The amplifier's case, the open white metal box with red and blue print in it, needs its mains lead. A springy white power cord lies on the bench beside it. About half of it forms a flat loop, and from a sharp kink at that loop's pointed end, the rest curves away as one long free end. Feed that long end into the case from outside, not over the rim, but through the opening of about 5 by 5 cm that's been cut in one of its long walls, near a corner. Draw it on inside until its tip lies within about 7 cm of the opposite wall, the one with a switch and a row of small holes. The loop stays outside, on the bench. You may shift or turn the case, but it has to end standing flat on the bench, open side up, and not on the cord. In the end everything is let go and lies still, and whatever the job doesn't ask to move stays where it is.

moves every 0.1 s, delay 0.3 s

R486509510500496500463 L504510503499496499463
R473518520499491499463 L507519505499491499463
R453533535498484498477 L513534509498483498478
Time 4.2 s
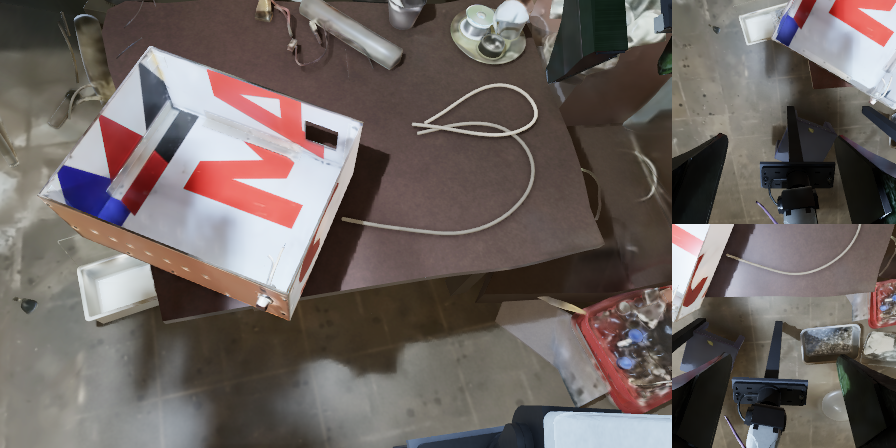C566 R556565312491589545599502514087 L428560296494587550599500512087

R441543548499481498500 L516539512500477499500
R438549553500480497500 L515540514502472500500
R440548555501480497500 L511539517504469500500
R445545553503479497500 L509539518504467500500
R448544550504477497500 L508540518504466500500
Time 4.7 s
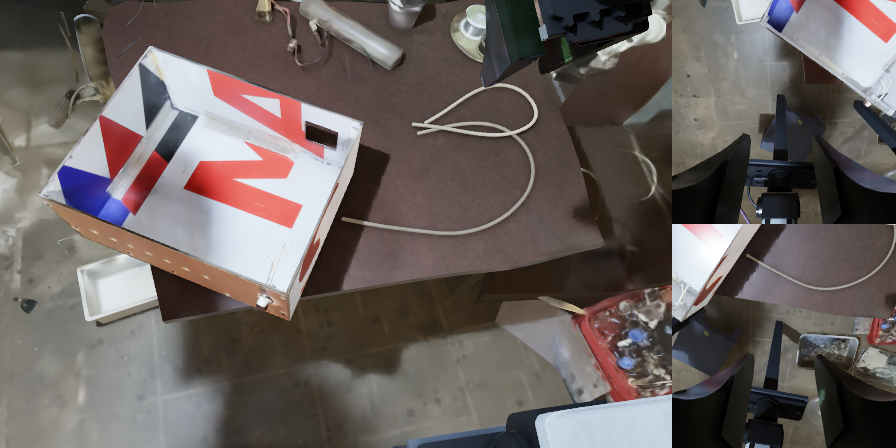C566 R537579322483592535593504537050 L434577298491592539597499526050

R450541548505476498500 L508542518504466500500
R450537546505474499500 L507547517502467500500
R452536544505473500500 L507551516501467499500
R453537539503472501500 L506551515500467499500
R456540532501472501500 L506551513500467500500
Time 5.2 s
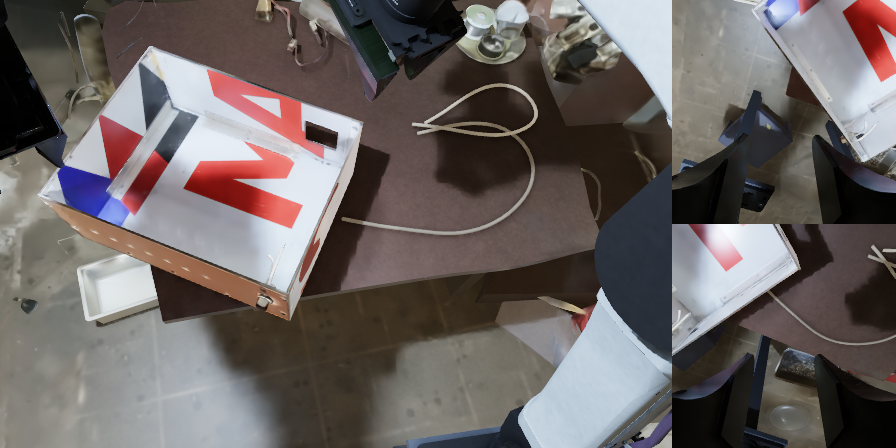C566 R517602338479594526579501561050 L439596302479593531582499558050

R459541528500471501500 L506551512500468500500
R465538521500473501500 L504547509500470500500
R470535516500474501500 L503543507500472500500
R477525510499479502500 L501532505501478501500
R481516508500483502500 L501524502500483501500
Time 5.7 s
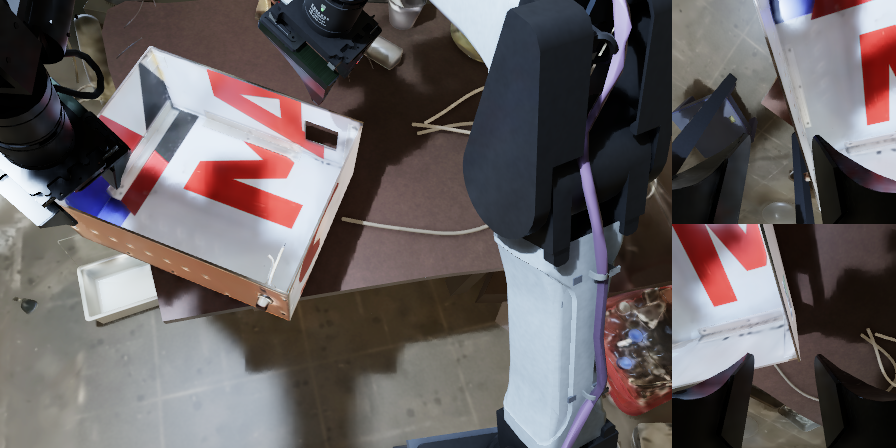C566 R502623352474595516553500585050 L443619306472595516553501585050

R487507502499489502500 L499514500500489502500
R491502497498493502500 L498508498499493502500
R492500495498495502500 L498505495498496503500
R493500495498496502500 L498505494497497503500
R493500495497497502500 L497505493497498503500
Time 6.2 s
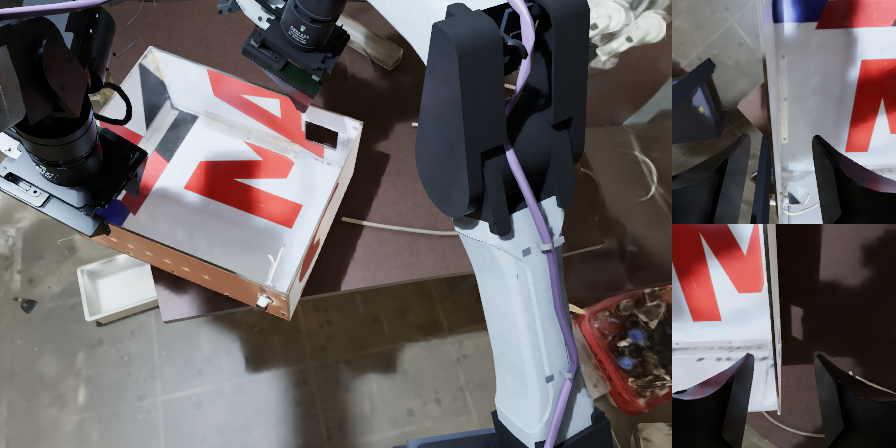C566 R499629356472595514541499591050 L444625309471595514538498592050

R493500494497497502500 L497505493497499503500
R494500495497498501500 L498504493497499503500
R496502494497498500500 L499503495
R499503495 L499502497
R501502497 L499501497
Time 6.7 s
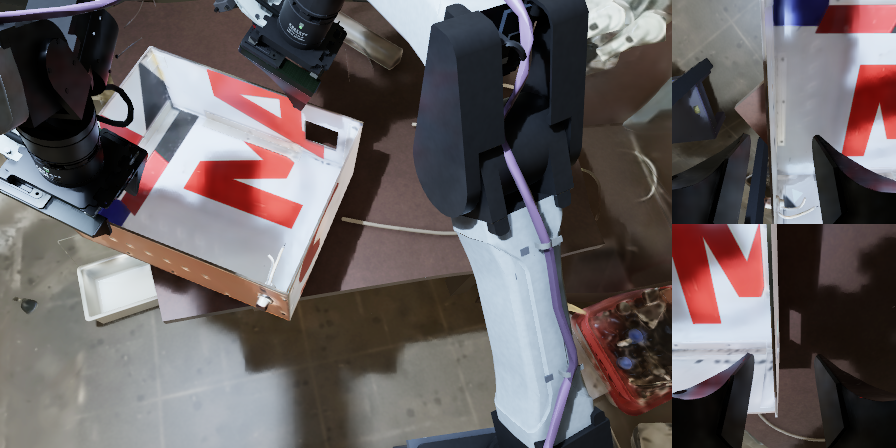C566 R497628356470594513538499592050 L443626308469594513537499593050

R502501499 L499500497
L500500498
L500500498
L500500498
L500500498
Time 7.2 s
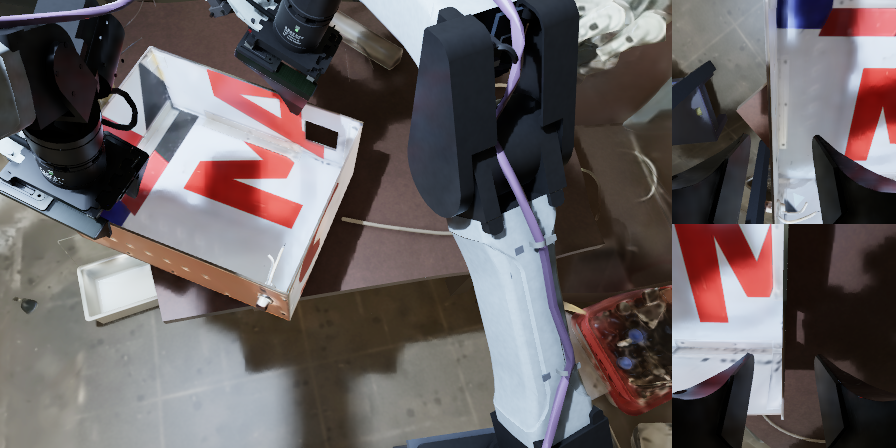C566 R497629355470595511537501593050 L443627308468594513536500593050

L500500498
L500500498
L500500498
hold
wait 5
R497509501 L496509499
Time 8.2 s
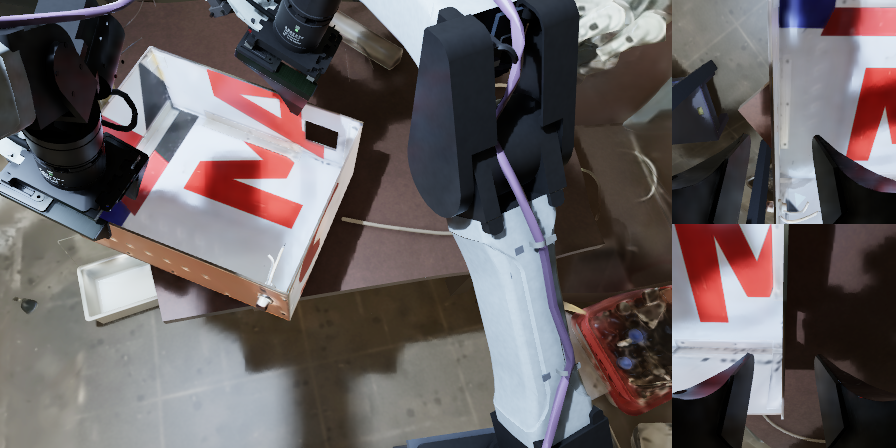C566 R497629355470595511537501593050 L443627307468594512536501593050

R493518502 L491518497
R491529503500501500494 L489527500501501499494
R488537503500501500494 L487530509503501499494
R488535501500501500484 L489524516505501499484
R490528500500501500487 L493517518506502499487
R493517500500501500460 L497508517507502499460
R495510501501502500467 L498503514506502499467
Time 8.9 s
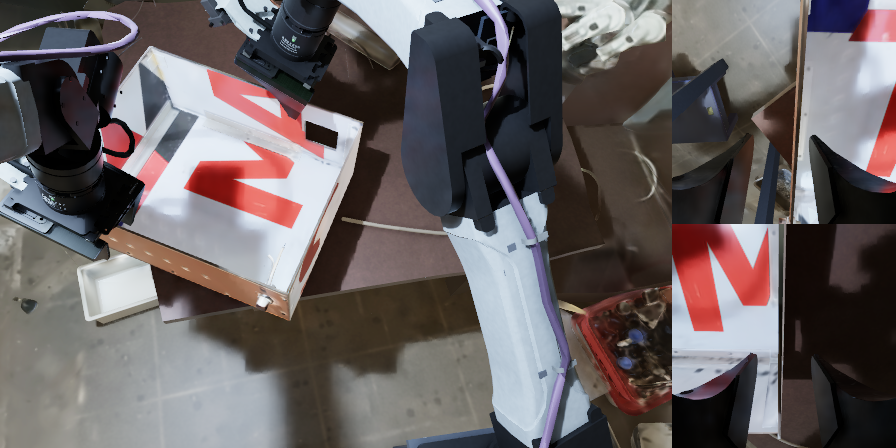C566 R494637356470595510536502593036 L440637304468594506535506593036

R497508499500502500484 L498501511505501499484
R498508501 L497501505
R498508501 L498501505
R498508501 L498501505
R498507499501504500497 L494500507502504500497
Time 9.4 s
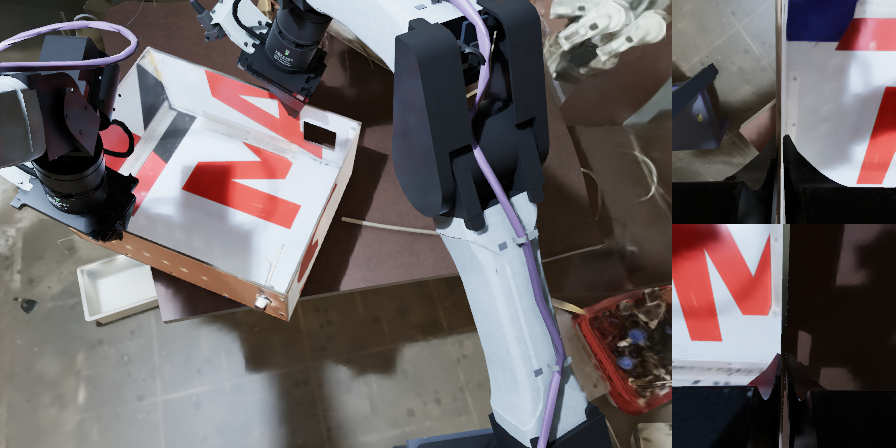C566 R493639356470595510537502593003 L440638306468594510536502593003

R498506498501506500497 L490500509502506500497
R497506495501510500497 L482500515501511500497
R497506491499513500498 L476500519501515500498
R497506485498519500498 L469500525500520501498
R498506481497523499498 L464500531500525501498
R500506476497527499498 L464500536500529501498
R501506473496529498498 L466500539501531501498
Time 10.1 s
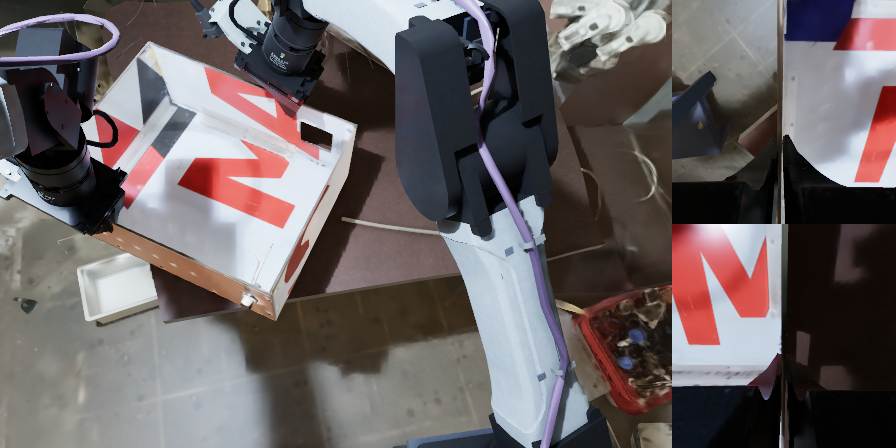C566 R492639355470594516545499589002 L434638310471595514543500590003

R500500500500500500497 L500500500500500500498
R500500500500500500498 L500500500500500500498
R500501504499495500498 L503500496
R502501497498497499498
R503501498
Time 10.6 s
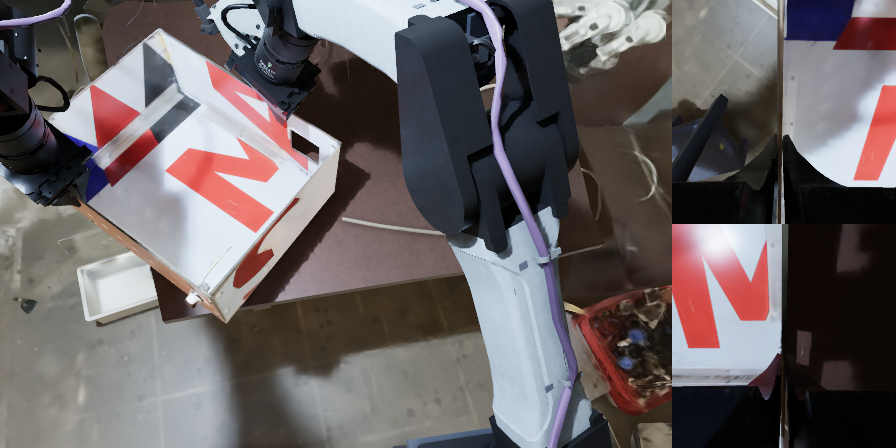C566 R489639354470593521557499582002 L426638317474595518555499584003

R503499498 L501496500
R503497498 L501492500
R504493497498499500498 L501489501
R505490497 L500486502500502500498
R506490493498503499498 L498485506500506500498
R507489489498506500498 L495485510500509500498
R511490483498512499498 L492486518500515500498
R515490477499518499498 L491487525500521499498
R516489472499522499498 L491488531501526499498
R515489469499525499498 L491489533501528499498
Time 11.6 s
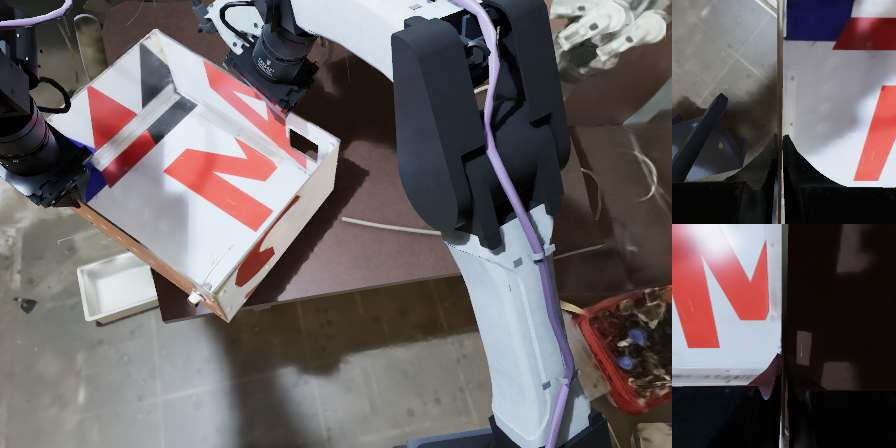C566 R489639353470593522560501580002 L425637318474595518558500582003

R514489467499526498498 L494490535502529499498
R514489466499526498498 L496490536502530499498
R514489465499527498498 L500489537503530499498
R514488463499527498498 L504489537503531499498
R513488464499527498498 L507489536503530499498
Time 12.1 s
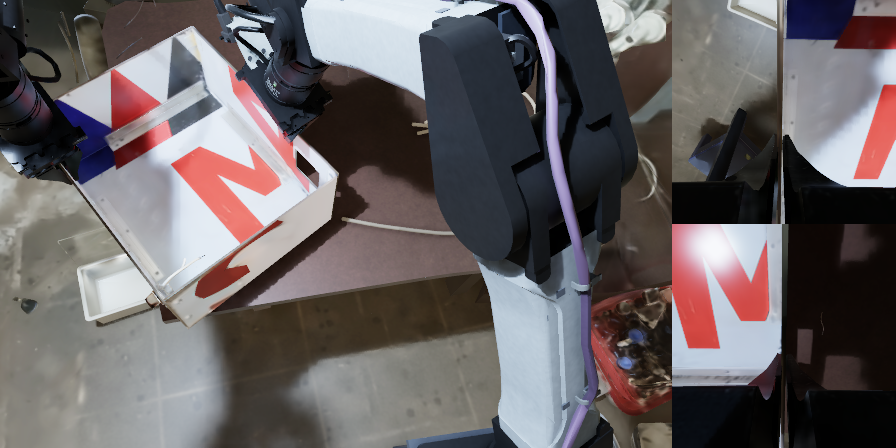C566 R493639343477593530580501560002 L422638328481596522578501562003

R513488465499526499498 L509488535503529499498
R511488475499519499498 L508488528504522500498
R511487478499517499498 L510488525504519500498
R510487480499515499498 L510488524504518500498
R510487482499513499498 L510488522504516500498
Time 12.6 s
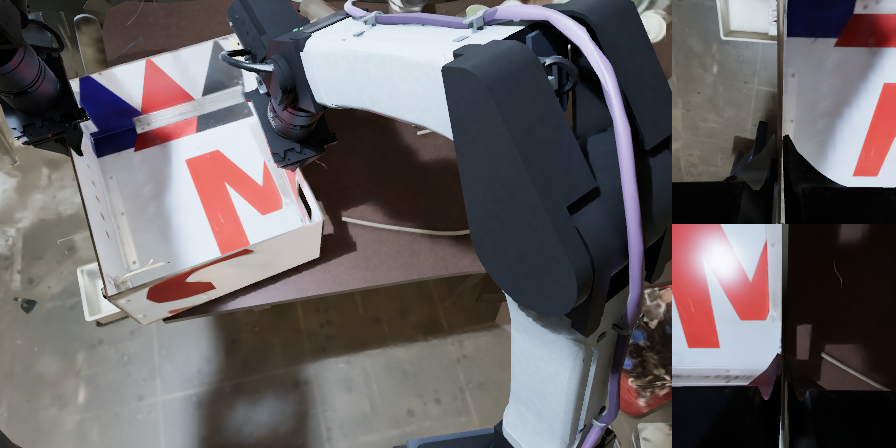C566 R495639332487593535594500535002 L423638338490596526593500537003

R510489484499512499498 L510490520504514500498
R510490486500511499498 L510492518504513500498
R509493487500509499498 L509494516504512500498
R509496489499507499498 L507496514504510500498
R509499491499505499498 L505497512504508500498
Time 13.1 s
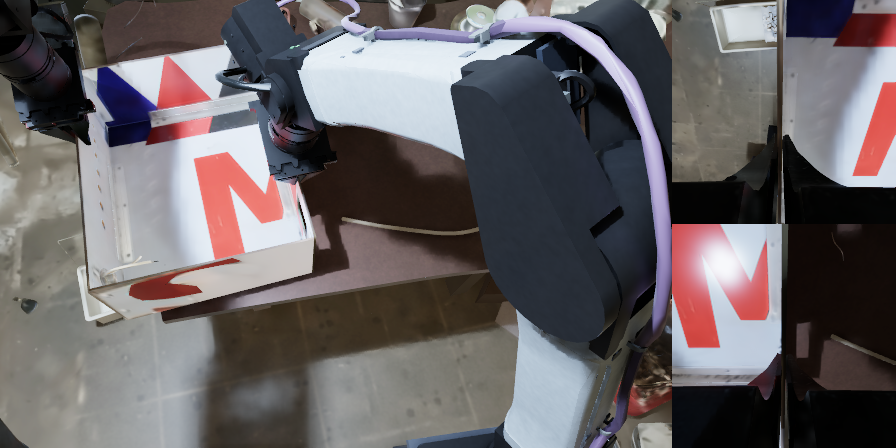C566 R496639328491593536597500525002 L424638342493596527596499527003

R508500492499505499498 L505498512504507500498
R508502492499505499498 L505501512503507500498
R508504493499505499498 L505503511503507500498
R508504492499505499498 L505503510503507500498
R508504492498505499498 L505503511503507500498
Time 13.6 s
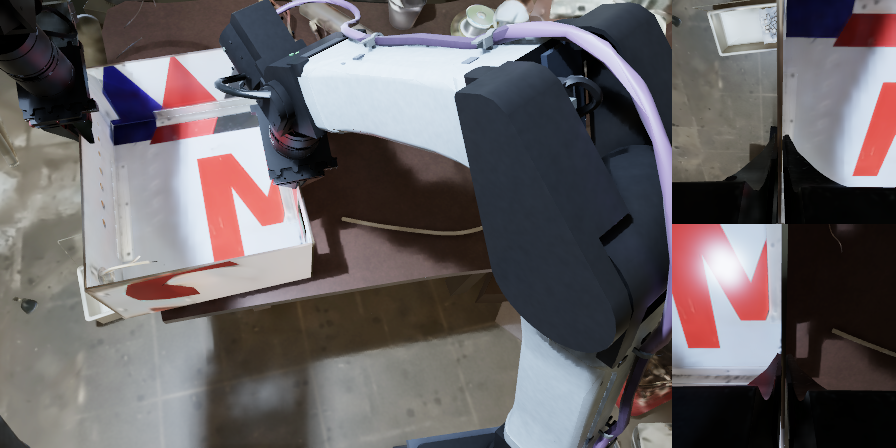C566 R496639327492593536597500523002 L425638342494596527597499525003

R508504492498505499498 L505503510503507500498
R508504492498505499498 L505503510503507500498
R508504492498505499498 L505503510503507500498
R508504492498505499498 L505503510503507500498
R508504492498505499498 L505503510503507501498
R508504492498505498498 L504503510503507501498
R508504492498505498498 L504503509503506501498
R508504493498504499498 L503503508502505500497
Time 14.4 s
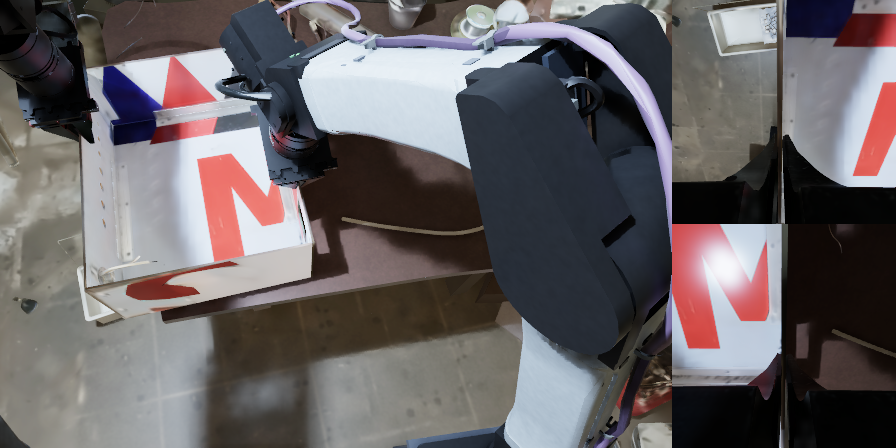C566 R496639327492593537597500522002 L425638343494596527597499524003

R508504493498503499498 L503503506502503500497
R507504493498503498498 L502503504
R507504493497502498498 L501503503
R506504493497502498498 L501503502
R506504493497502498498 L500503502
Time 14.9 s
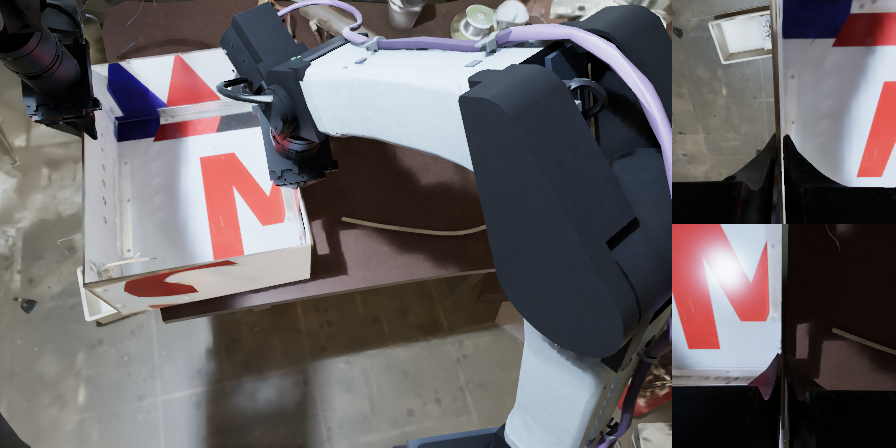C566 R496639327493592537598500520002 L426638344495595529598499519003

R506504494497502498498 L500503502
R506504493497502498498 L500503502
R506504493497502498498 L500503502
R506504493497502498498 L500503502
R506504493497502498498 L500503502
R506504493497502498498 L500503502
R506504493497502498498 L500503501
R506504493497501498498 L500503502
R506504493497501498536 L500503502500500500537
R506504493497502498536 L500503501500500500537
R505502495498501498526 L500500500500497499527
R502497500 L498490498501494498500
R501496502 L496487498501493498500
R501496502 L497487498501494498500
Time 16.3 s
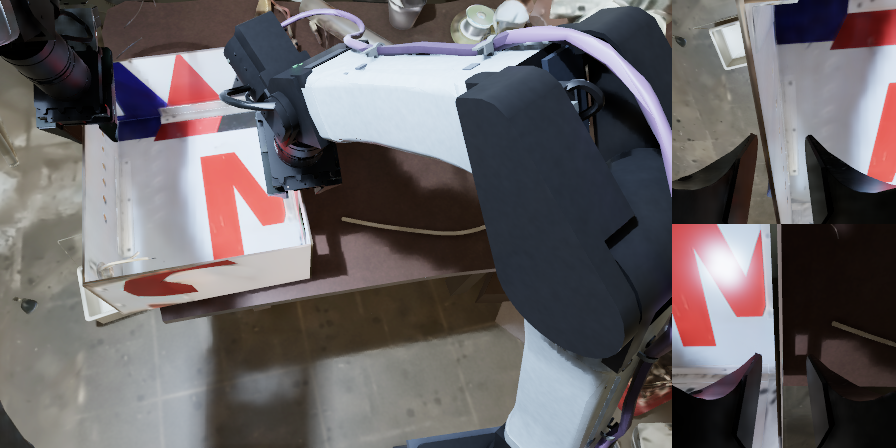C566 R498641325494594535599499517037 L427642345496596529599501513039

R500496503 L498487498501495499500
R499484504 L498477495501496499500
R499472504 L499467491501497500500
R498456505 L499452486
R498444506503499501500 L500444482
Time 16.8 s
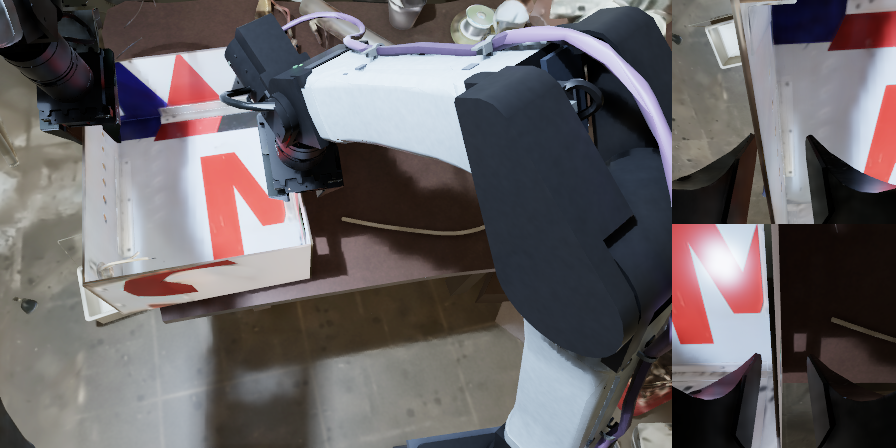C566 R498641324496594533599498517037 L427641345496595530599499516039

R502441506503501502500 L501441477
R508444504502504503500 L501440475
R526457502499511503500 L501442476
R543468502495518504500 L501445476
R564480502492527506500 L500453477497499500500
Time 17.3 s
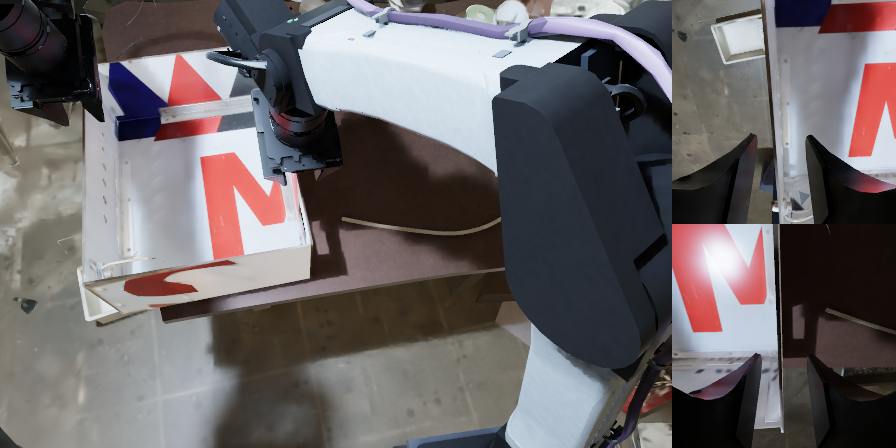C566 R497628325496594533599498517037 L428622341495595532599499517039

R575488502491532508500 L500461478496499500500
R582501498489534509500 L500473481496500500500
R584512494488534509500 L499481484497500500500
R582522494488533509500 L499487488
R580528495489531510500 L498490492
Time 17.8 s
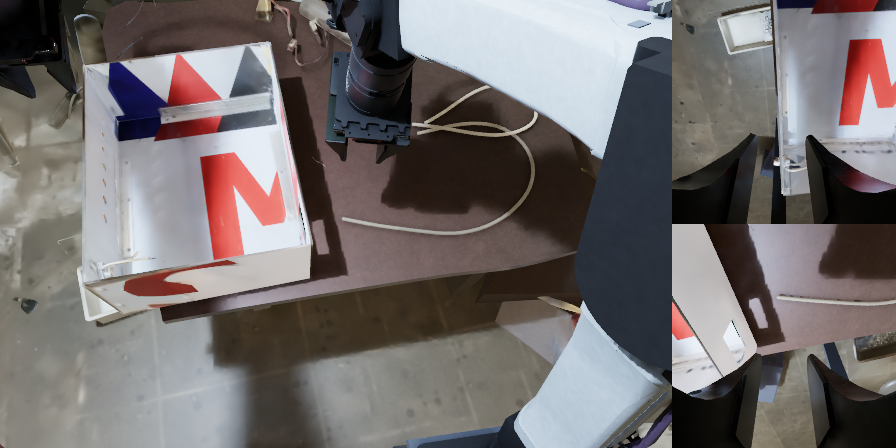C566 R524624329504597525598501482037 L429605336495594532598499517039

R575537497489529509500 L497490495
R571548497488528509500 L497490497
R560554500490523509500 L497490497
R551551506494520508500 L497490498
R538544513500515506500 L498491498
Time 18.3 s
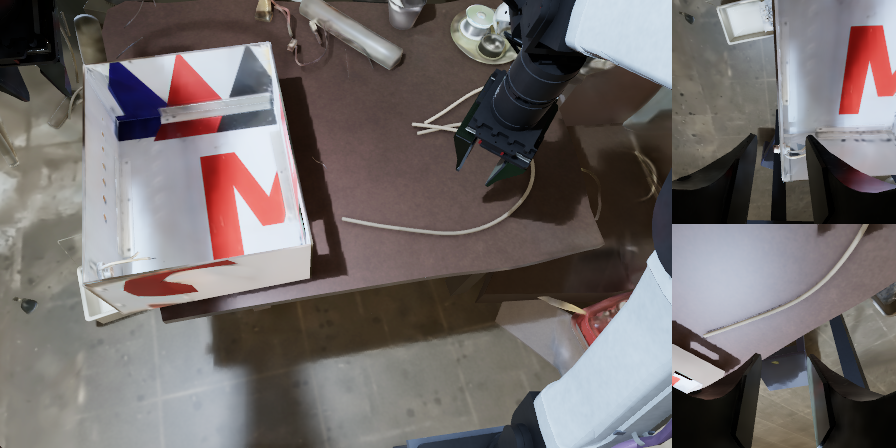C566 R564639326504600502577498437037 L429605334496595530598499518039

R530538518503512504500 L498494499
R518531517505507503500 L499498499
R511526517505504502500
R504515515505502502500
R502507514505501502500
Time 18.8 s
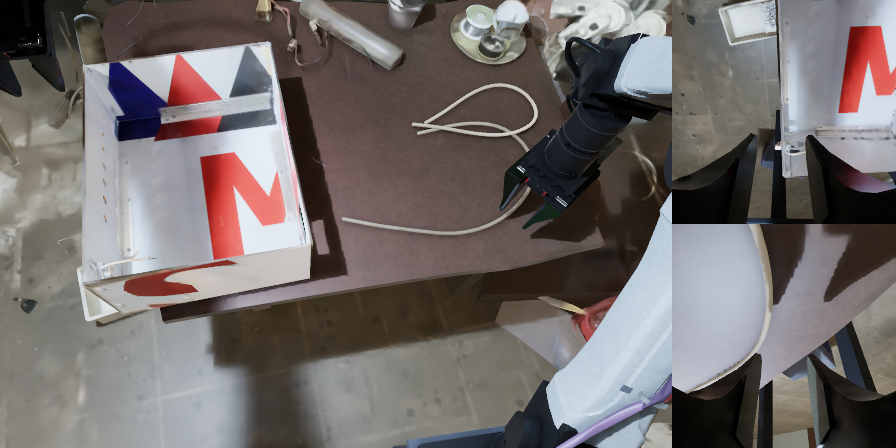C566 R579656325500600493564495424037 L429602334495595531598499518039

R500501513505501502500
R500499512505501502500
R499499510504501502500
R499499509504501502500
R500499508503501502500
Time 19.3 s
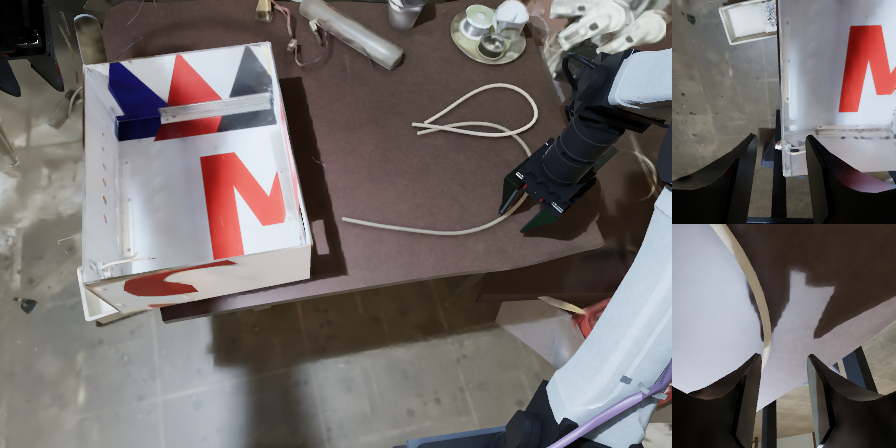C566 R580660327500600495564496423037 L429602333495595531598499518039

R500500506
R500500503
hold
R500502498
R500502498
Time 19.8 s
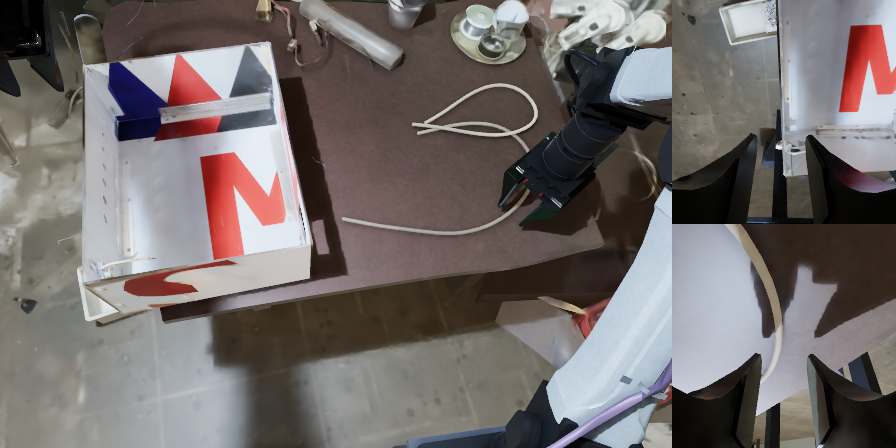C566 R579660330498600499564500423037 L429602333495595531598499518039

R500501498
hold
hold
hold
R499505500
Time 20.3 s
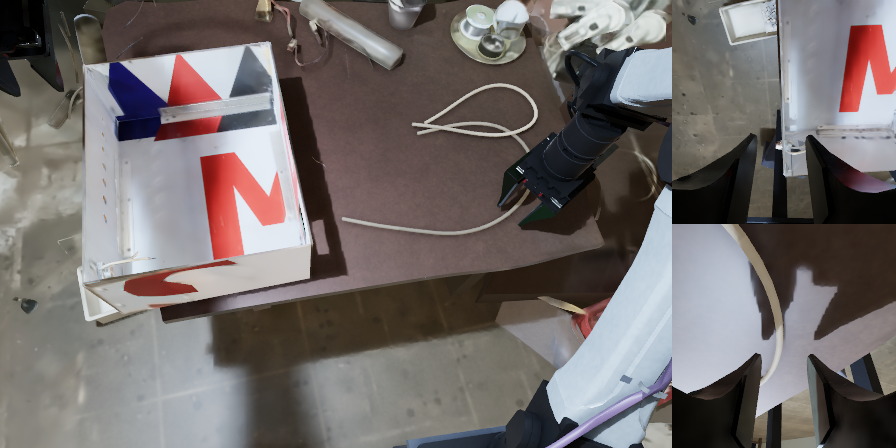C566 R579660329498600498563500423037 L429602333495595531598499518039

R499510501
R498513501
R498510501
R498508502501499500492
R499507502501499500492
R498510501500499500495
R498509499
R497511499500499500493
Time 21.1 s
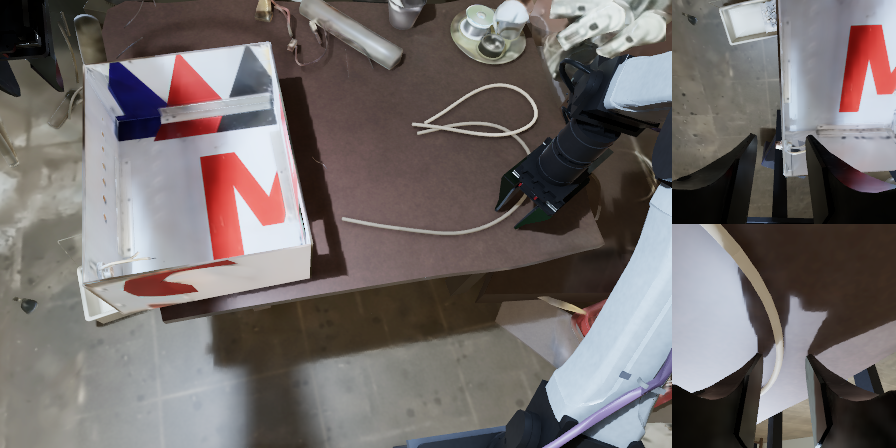C566 R579664330498600498563500422030 L429602333495595531598499518039

R498513499500499500493
R497512499500499500495
R497512499
R497512499
R497512499
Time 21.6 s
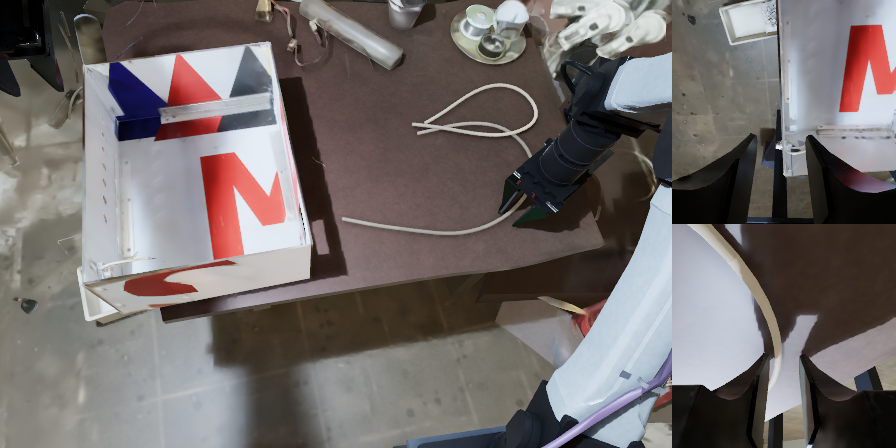C566 R580664329498600498562500422024 L429602333495595531598499518039

R497512499
R497512499
R497512499
R497512499
R497512499
R497512499
R497512499
R497512499
R497512499
R497509499500499500494
R497506499500499500494
R497506499500499500477
R496506500500499500480
R496506500500499500492
R496506500500499500495
R496506501500499500495
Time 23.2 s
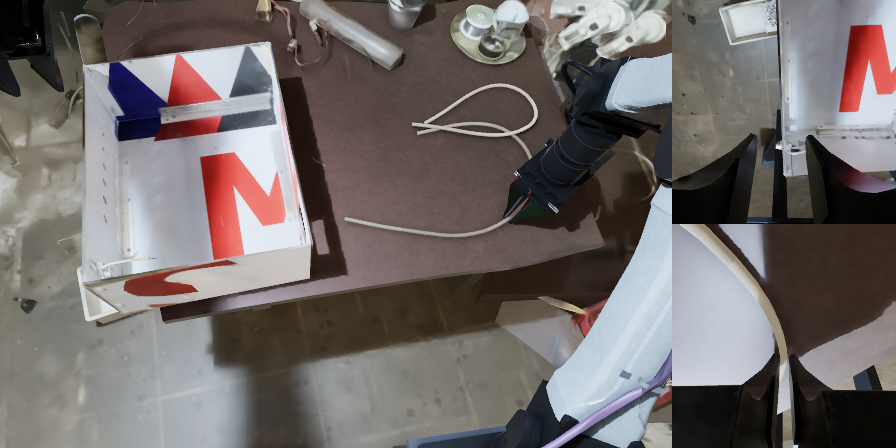C566 R580664329498600498562499422005 L429602333495595531598499518039

R496506501500499500495
R494491501499498507495
R492476501498498514495
R488467500497497520495
R485462495495496523495
R478465487492495525495
R472468483491494527495
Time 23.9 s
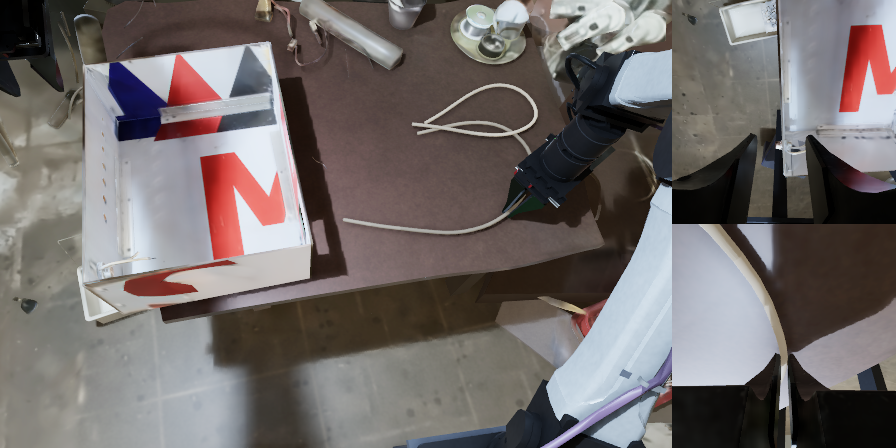C566 R580658333488599500562507422005 L429602333495595531598499518039

R467469481490493528495
R467468481490493529495
R467466483491494529495
R468464483491495529495
R474471483492496523495
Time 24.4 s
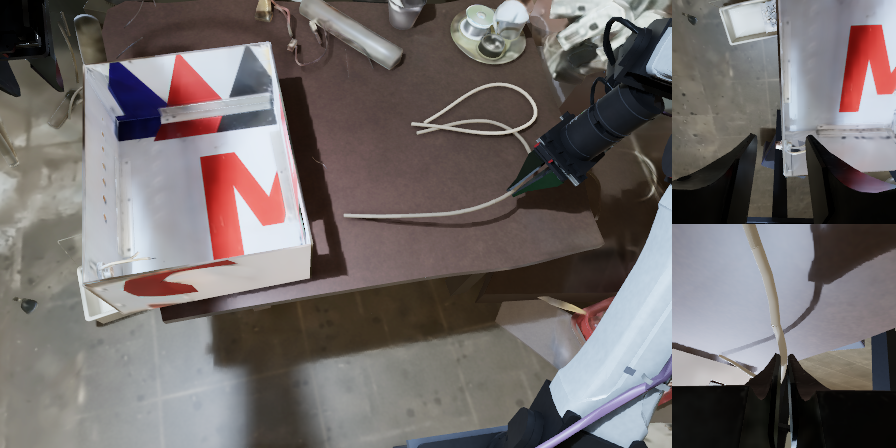C566 R575649333465594495561519423005 L429602333495595531598499518039

R480479484494497516495
R485485486495497511495
R489488488496498508495
R491490489496498507495
R492491490496498506495
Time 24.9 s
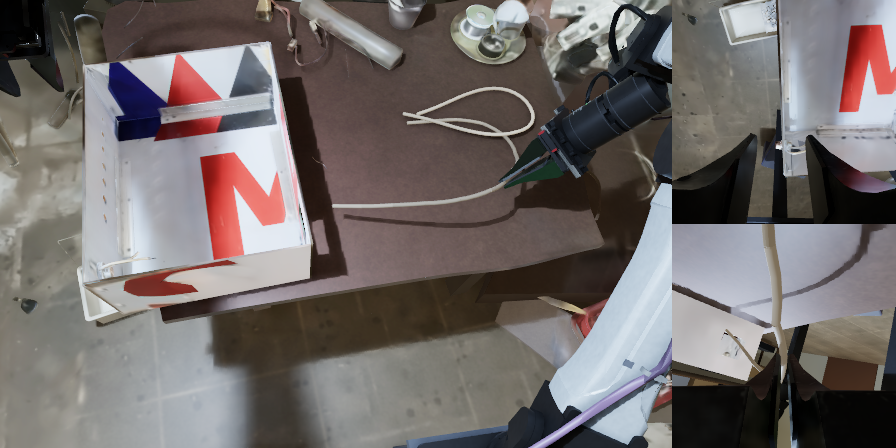C566 R569642332448585490559528424005 L429602333495595531598499518039

R493492491496498505495
R495494494497499503495
R497497496
R499498498
hold
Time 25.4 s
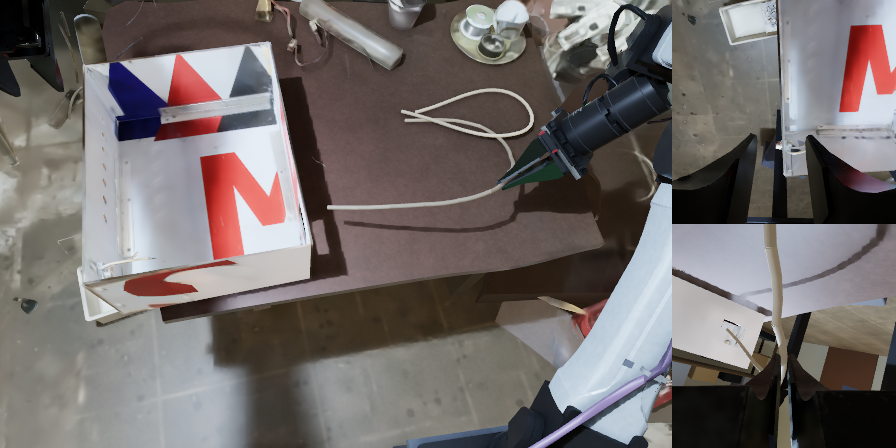C566 R567640330443581487558529424005 L429602333495595531598499518039

hold
hold
hold
hold
R494504492
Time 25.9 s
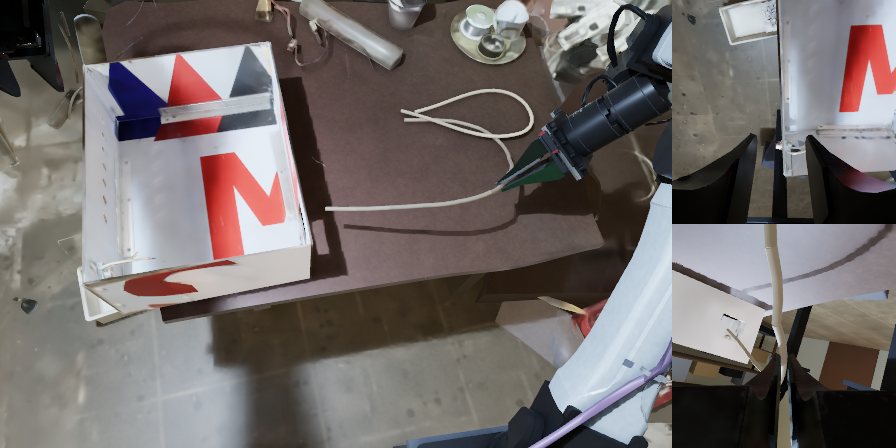C566 R567640329443581486558528424005 L429602333495595531598499518039

R488507484
R479507482
R474500491504500498495
R467497509508501496495
R460500517509501496495
R452508519508502497495
R447513518507503498495
